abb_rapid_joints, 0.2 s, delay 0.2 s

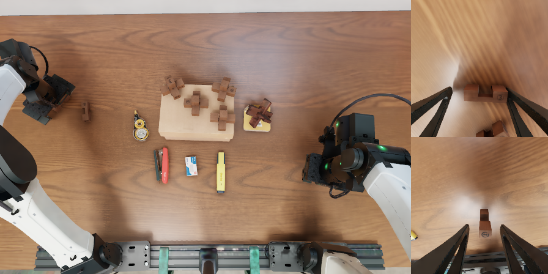R joints -7 81 43 -52 0 6, 204 -280 62, 0 0 -100, -25 -97 0, 52. L joints 21 134 99 -46 -9 -36, 425 464 15, 9 21 -97, 87 -50 -2, 90. Camera 145 4 705, 25 1 -97, 0 -100 -1
T_ROB_R: MoveAbsJ [-7.1,81.3,42.6,-52.0,-0.1,6.1], vmax, fine, tool0;
T_ROB_R: g_MoveTo 52.3;
T_ROB_L: MoveAbsJ [21.2,133.9,98.5,-45.8,-8.6,-36.0], vmax, fine, tool0;
T_ROB_L: g_MoveTo 89.6;

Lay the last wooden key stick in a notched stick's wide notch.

T_ROB_R: MoveAbsJ [-7.1,82.6,42.5,-51.8,0.1,6.0], vmax, fine, tool0;
T_ROB_R: g_MoveTo 52.4;
T_ROB_L: MoveAbsJ [20.8,134.4,99.9,-45.3,-8.2,-35.5], vmax, fine, tool0;
T_ROB_L: g_MoveTo 90.1;
